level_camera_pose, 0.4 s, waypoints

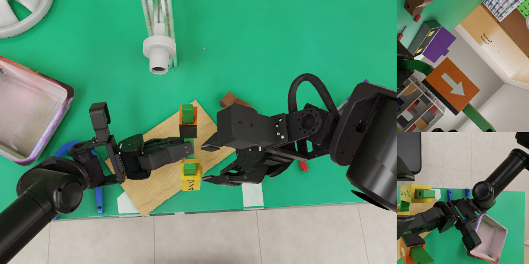R 21 664 176, -69 73 -2, -4 -1 100, 47. L -24 817 253, 97 -13 19, 4 -72 -69, 12. Camera 978, 0 94 33, 100 0 0
R505666294431573498496499600047 L494704313597487519504428431012

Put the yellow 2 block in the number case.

R498674292431573497496501600044 L494704313597487519504428431000
